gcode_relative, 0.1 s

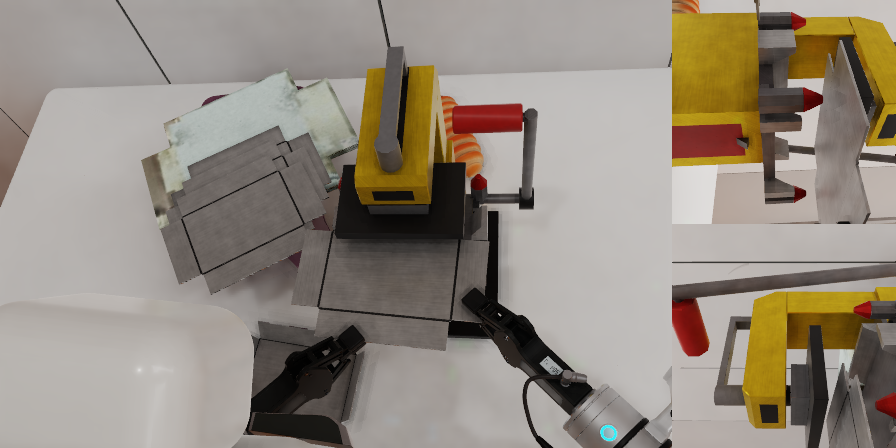R 272 -160 201, 69 72 3, 4 1 -100, 2. L 229 -44 200, 69 -72 4, -5 1 100, 2. Camera -1 -197 859, 46 24 -85, 12 -97 -21

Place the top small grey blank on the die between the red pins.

T1 G91 G1 X18.1 Y-2.8 Z-0.2 A0.0 B0.5 C1.0 S0.0
T2 G91 G1 X16.0 Y-3.9 Z0.4 A0.0 B0.7 C1.0 S0.0
